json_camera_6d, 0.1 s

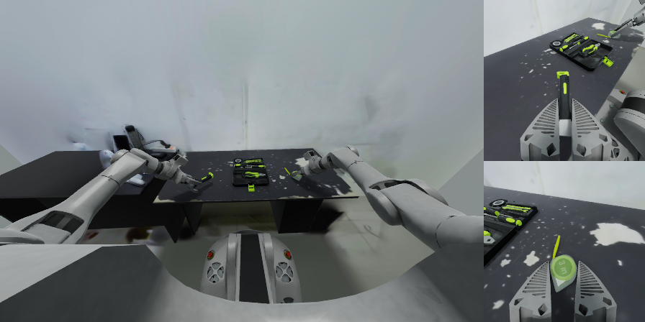R 376 91 930, -20 31 93, 94 -20 27, 68. L -261 125 804, 47 38 79, 71 37 -60, 30. Base. Camera 616, -2 -84 -55
{"right": {"position": [0.376, 0.091, 0.930], "rotation": [-0.270, -0.929, 0.254, 0.941, -0.198, 0.274], "gripper": 0.068}, "left": {"position": [-0.261, 0.125, 0.804], "rotation": [0.526, -0.845, 0.095, 0.708, 0.373, -0.600], "gripper": 0.030}, "base": [0.000, 0.000, 0.000]}

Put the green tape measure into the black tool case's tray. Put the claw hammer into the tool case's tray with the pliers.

{"right": {"position": [0.373, 0.071, 0.920], "rotation": [-0.277, -0.927, 0.254, 0.940, -0.208, 0.270], "gripper": 0.027}, "left": {"position": [-0.261, 0.125, 0.804], "rotation": [0.526, -0.845, 0.098, 0.709, 0.372, -0.599], "gripper": 0.000}, "base": [0.000, 0.000, 0.000]}
